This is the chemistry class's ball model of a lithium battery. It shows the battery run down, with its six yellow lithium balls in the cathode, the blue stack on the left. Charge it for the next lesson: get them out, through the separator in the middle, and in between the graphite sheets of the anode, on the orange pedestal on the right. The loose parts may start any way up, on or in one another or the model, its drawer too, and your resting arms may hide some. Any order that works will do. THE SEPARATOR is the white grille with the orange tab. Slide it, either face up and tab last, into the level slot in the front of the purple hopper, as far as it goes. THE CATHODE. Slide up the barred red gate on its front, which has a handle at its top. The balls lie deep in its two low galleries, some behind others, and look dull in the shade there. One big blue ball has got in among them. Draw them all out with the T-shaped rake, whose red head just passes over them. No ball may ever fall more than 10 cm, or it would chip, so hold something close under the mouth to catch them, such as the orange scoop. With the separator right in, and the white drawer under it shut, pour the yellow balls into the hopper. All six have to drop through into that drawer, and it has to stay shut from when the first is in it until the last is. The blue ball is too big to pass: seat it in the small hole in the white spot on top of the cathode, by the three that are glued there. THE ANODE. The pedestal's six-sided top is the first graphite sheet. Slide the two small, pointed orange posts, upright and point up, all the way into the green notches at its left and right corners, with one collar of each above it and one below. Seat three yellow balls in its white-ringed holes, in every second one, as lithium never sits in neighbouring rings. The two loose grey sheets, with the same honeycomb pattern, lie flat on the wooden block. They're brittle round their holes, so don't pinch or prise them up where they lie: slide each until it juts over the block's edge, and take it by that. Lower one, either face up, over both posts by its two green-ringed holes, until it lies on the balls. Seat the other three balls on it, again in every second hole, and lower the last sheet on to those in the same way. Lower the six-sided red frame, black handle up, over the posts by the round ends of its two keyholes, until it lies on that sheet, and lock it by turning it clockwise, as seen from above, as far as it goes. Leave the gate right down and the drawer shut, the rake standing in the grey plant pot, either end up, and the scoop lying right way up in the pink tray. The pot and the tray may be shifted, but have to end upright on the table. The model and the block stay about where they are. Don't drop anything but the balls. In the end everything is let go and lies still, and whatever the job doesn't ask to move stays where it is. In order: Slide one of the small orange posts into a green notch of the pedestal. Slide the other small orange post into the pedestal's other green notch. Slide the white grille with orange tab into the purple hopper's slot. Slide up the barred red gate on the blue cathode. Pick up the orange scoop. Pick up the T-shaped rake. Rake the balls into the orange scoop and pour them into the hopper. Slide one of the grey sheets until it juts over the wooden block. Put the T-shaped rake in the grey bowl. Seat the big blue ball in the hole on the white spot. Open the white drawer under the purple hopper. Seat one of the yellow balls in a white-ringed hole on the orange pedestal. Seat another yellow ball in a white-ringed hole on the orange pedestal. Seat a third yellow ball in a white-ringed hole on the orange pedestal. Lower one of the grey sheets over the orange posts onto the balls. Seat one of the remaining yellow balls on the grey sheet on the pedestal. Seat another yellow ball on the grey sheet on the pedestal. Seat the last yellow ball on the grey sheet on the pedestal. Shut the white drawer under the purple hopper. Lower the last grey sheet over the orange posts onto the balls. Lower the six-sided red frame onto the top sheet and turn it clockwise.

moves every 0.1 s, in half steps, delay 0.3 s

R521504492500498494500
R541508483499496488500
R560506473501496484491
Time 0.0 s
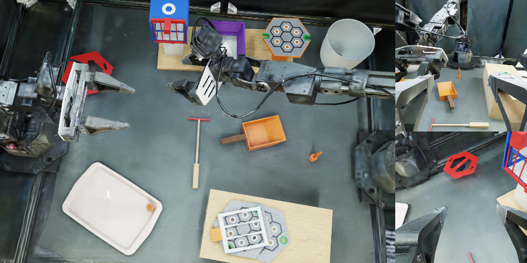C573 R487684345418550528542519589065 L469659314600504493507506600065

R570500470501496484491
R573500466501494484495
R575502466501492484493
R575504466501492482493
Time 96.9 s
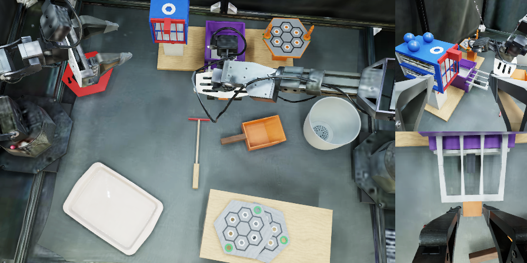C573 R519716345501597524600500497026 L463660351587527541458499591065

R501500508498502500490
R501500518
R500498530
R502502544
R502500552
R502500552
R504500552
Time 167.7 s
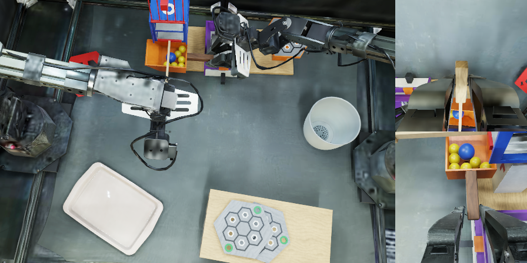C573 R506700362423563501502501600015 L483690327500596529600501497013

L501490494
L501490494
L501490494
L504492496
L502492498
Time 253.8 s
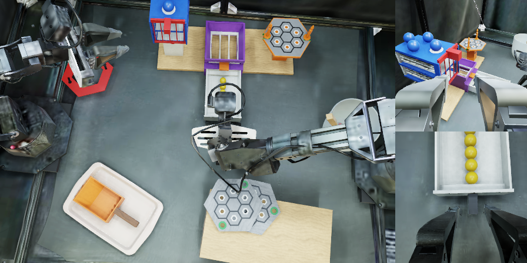C573 R518723325503582557600498497030 L463661351587527541458499591029

R499482488
R498462476
R498444494494502502500
R492432521486502505500
R492438555480504506500
R498446578478508506500
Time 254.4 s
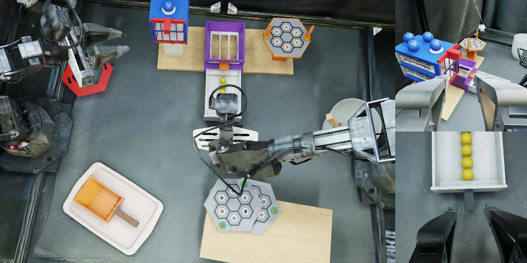C573 R519720323504582557600498497030 L463661351587527541458499591029

R497454585478508506500
R495464561484506505500
R492472553486506505500
R492474551486504505500
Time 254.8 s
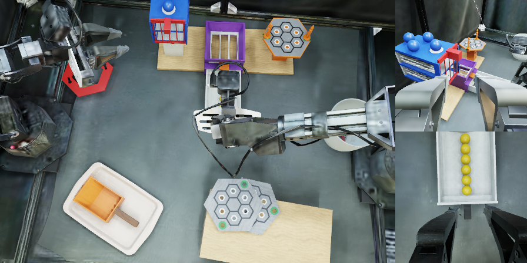C573 R519711331504588547600498496030 L463661351587527541458499591029

R492474553486504505500
R496476552486504505500
R495482539490504505500
R492498523496502502500
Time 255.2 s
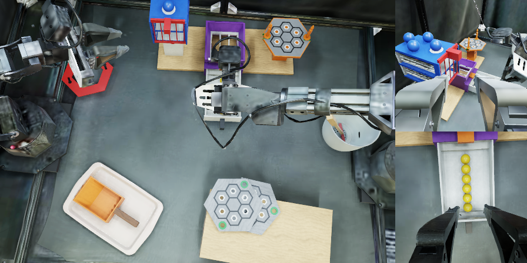C573 R519707339504592539600499494030 L463661351587527541458499591029

R493510511
R491516507
R493522507
R495524506
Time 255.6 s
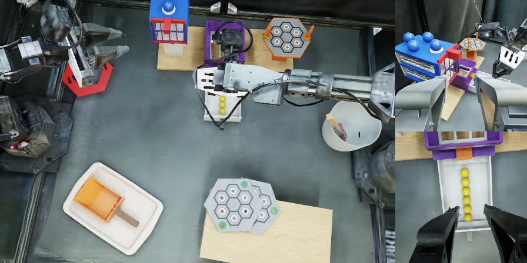C573 R520705345503594534600499492030 L463661351587527541458499591029

R499526506
R500530504
R500522504
R500516506
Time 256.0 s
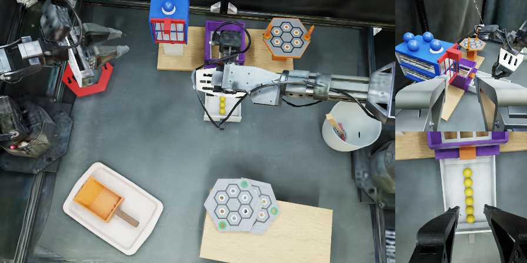C573 R519707345502594534600500493030 L463661351587527541458499591029

R500512506
R500512506
R500512506
R500508504
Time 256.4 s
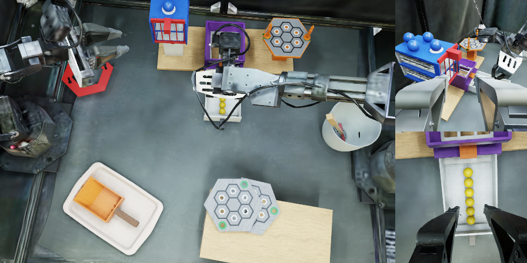C573 R519709345502594534600500493030 L463661351587527541458499591029

R500506504
hold
R500500504
hold
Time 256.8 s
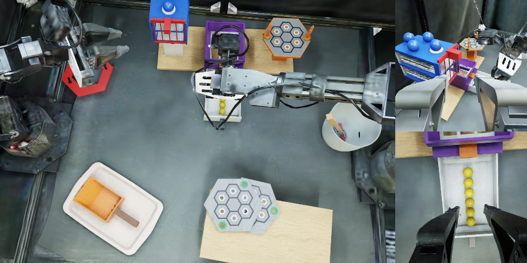C573 R519711345503594534600499493030 L463661351587527541458499591029

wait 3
R498514502
R500530500498502500500
R502528502
R504528498
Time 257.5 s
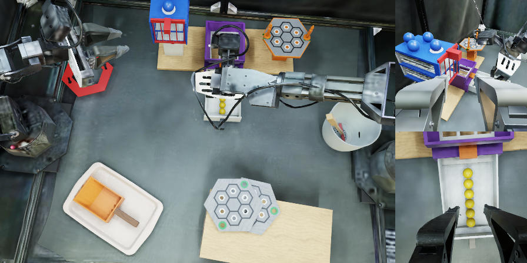C573 R519711346503594534600499493030 L463661351587527541458499591029

R504528498
R504528498498500498505
R504524498498500498505
R504520498
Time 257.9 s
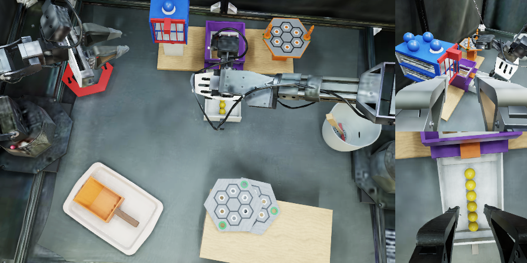C573 R518715346503594534600500492030 L463661351587527541458499591029

R506522498
R504516498
R504516498
R504518498
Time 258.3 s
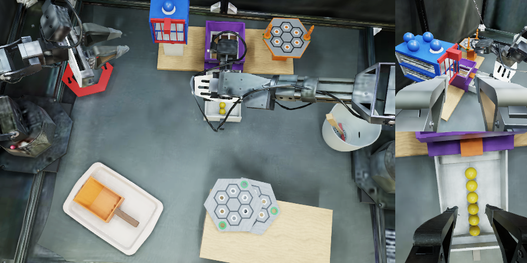C573 R518719346503594533600500492034 L463661351587527541458499591029

R504518498
R506512498
R504506496
R504504498
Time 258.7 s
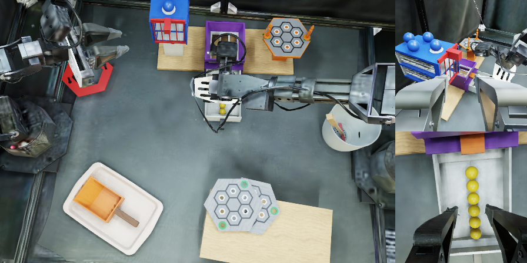C573 R518721346503594533600500492034 L463661351587527541458499591029

R502502498
R502502498
R504502498
R504502500500500500477
R502502498500500500477
R500498500500500500487
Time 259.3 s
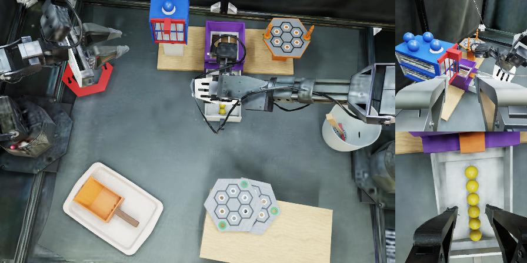C573 R518722346503594533600499492034 L463661351587527541458499591029

R498496498500500500495
R500498500500500500495
R498498500500500502495
R498496500500500502505
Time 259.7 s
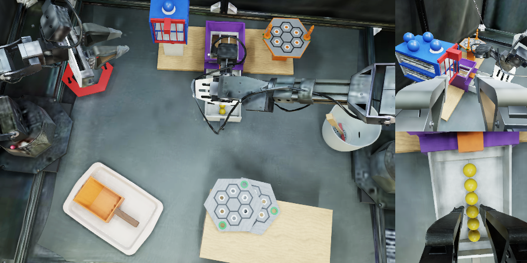C573 R519722346504594533600499492017 L463661351587527541458499591029

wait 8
R498478500
R498456500
R502436504
R505424510
R524432524500496500500
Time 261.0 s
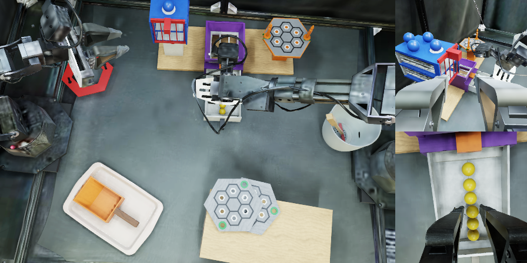C573 R519721346504595532600499491017 L463661351587527541458499591029

R542446541
R554462546498498498500
R560470547
R562472545
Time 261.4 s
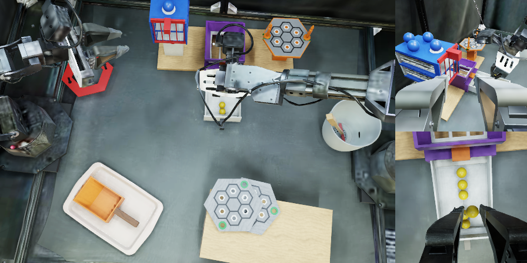C573 R522710347504595532600499492017 L463661351587527541458499591029

R564472545
R564472545
R564474545
R562474545
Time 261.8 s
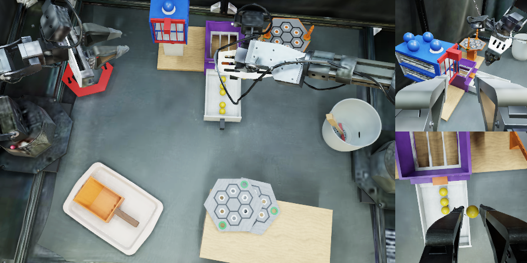C573 R534703356504595532600498492017 L463661351587527541458499591029

R562474545500498500500
R562474547
R560476543502498502500
R539486529
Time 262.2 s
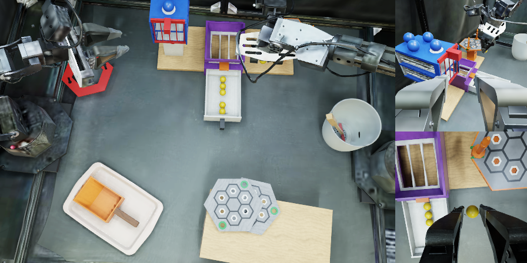C573 R545698364504595532600498493017 L463661351587527541458499591029

R532492525
R530498524500500500500
R534496527
R530498526
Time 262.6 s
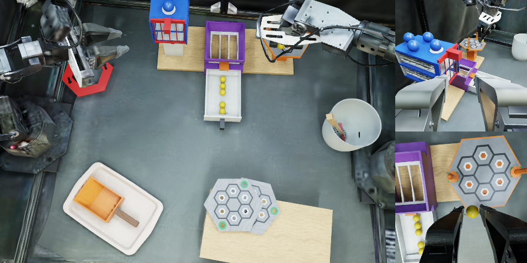C573 R554693370502594533600500493017 L463661351587527541458499591029

R519502516502498498500
R509514507
R502518506
R500524504
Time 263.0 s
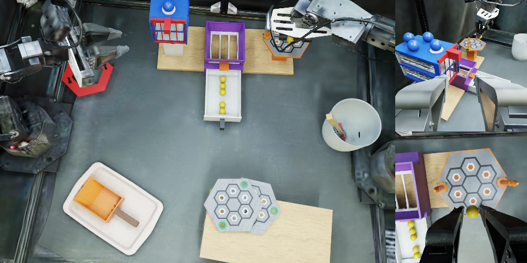C573 R559692374503594534600501491017 L463661351587527541458499591029

R500526504
R500528502
R500530502
R500526504
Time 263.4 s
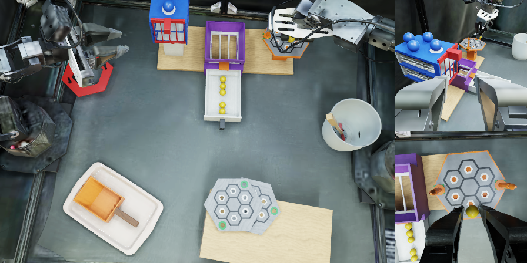C573 R560693374502594535600501492017 L463661351587527541458499591029

R500522502
R498518502
R498518502
R500518504
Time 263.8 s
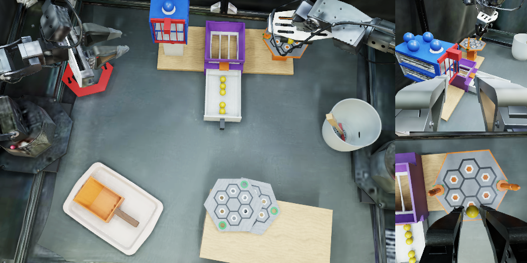C573 R559695374501594535600501493017 L463661351587527541458499591029

R500510502
R500504502
hold
hold
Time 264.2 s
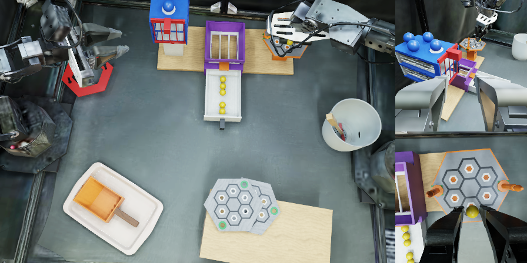C573 R560697374503594534600500493017 L463661351587527541458499591029

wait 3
R498506502500502502500
R500512502
R500512500
R504516498
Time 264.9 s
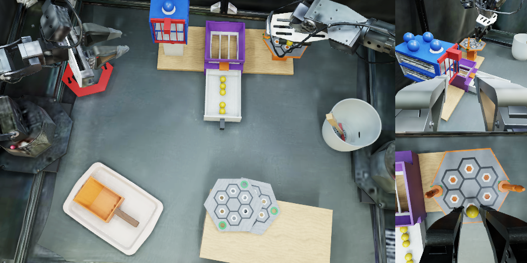C573 R559698375503594534600500493017 L463661351587527541458499591029

R502518498498502500500
R504514498
R502510498
R502510498
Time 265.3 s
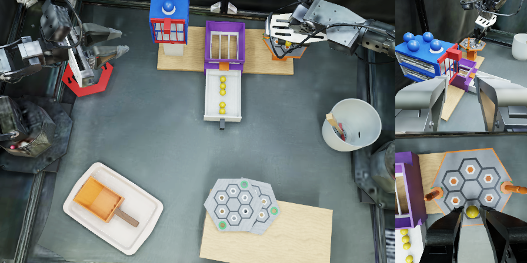C573 R559699375502594534600501492017 L463661351587527541458499591029

R502508498
R502506498
R502504498
R504502498
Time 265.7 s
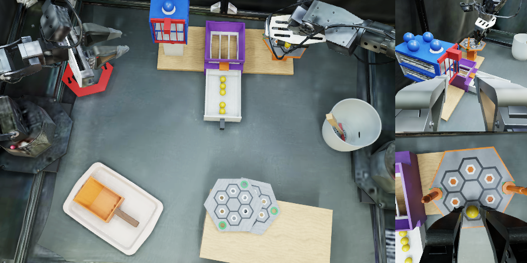C573 R559701375502594534600501492017 L463661351587527541458499591029

hold
R504502496
R502504498
R502504498
R502502496498500498514
R502500498498500500511
R502500500500500500506
hold
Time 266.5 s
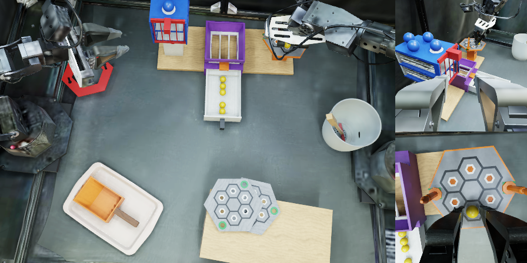C573 R559701375503594534600500491021 L463661351587527541458499591029

hold
hold
R498496502
R496496502
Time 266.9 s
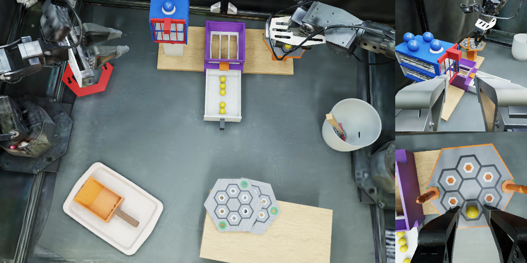C573 R560702375503594533600500491028 L463661351587527541458499591029

hold
hold
hold
R498496502
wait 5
R498478500
R500458500
R496436496
R490424495498498500500
R465456485494498500500
R440490475492496501500
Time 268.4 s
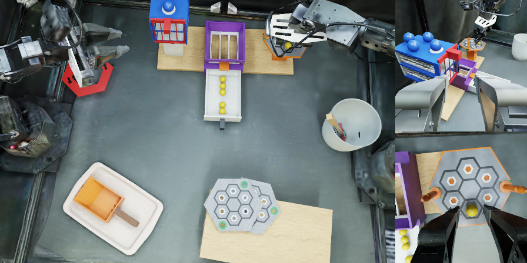C573 R560697375503594533600500490028 L463661351587527541458499591029

R425516464490496501500
R421528462490496499500
R423530464490498499500
R423530466490498499500
